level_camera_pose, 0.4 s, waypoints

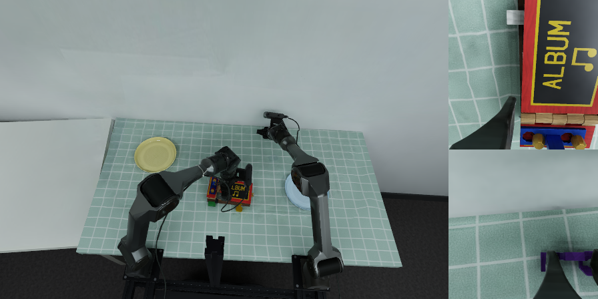R 248 1000 714, 8 82 56, 99 0 -14, 32. L 35 938 413, 1 100 1, -15 1 -99, 99. Camera 1025, 2 85 53, 100 -3 0
R562750428508582556599500486032 L509734353501600501485501401099

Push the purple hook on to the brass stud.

R562750429508582557599501485032 L509752353498600500484499401100
